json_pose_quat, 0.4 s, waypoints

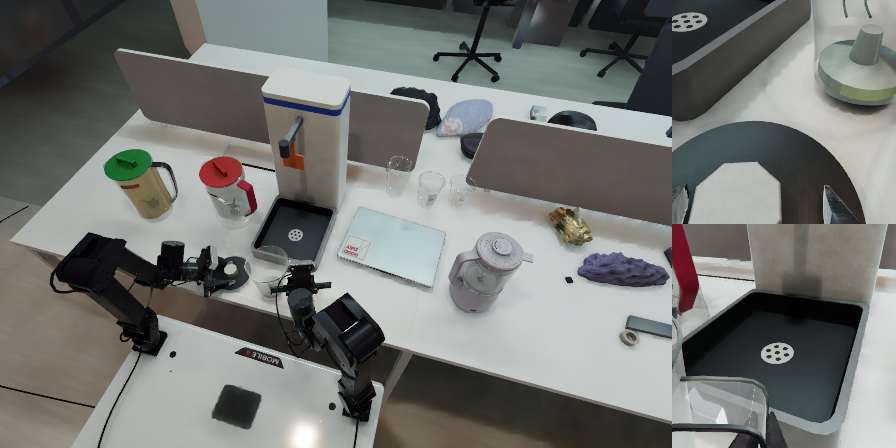R 294 -47 111, 90 40 -16, 40 -91 -8, 7. L 260 177 30, 46 -78 -42, -86 -51 0, 69. Camera -210 -290 1056, 58 15 -80, 27 -96 1
{"right": {"position": [0.294, -0.047, 0.111], "rotation": [0.161, -0.752, -0.130, -0.626], "gripper": 0.007}, "left": {"position": [0.260, 0.177, 0.030], "rotation": [0.266, 0.732, -0.418, 0.469], "gripper": 0.069}}

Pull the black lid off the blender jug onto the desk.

{"right": {"position": [0.295, -0.048, 0.102], "rotation": [0.173, -0.746, -0.114, -0.633], "gripper": 0.000}, "left": {"rotation": [0.265, 0.731, -0.418, 0.469], "gripper": 0.070}}
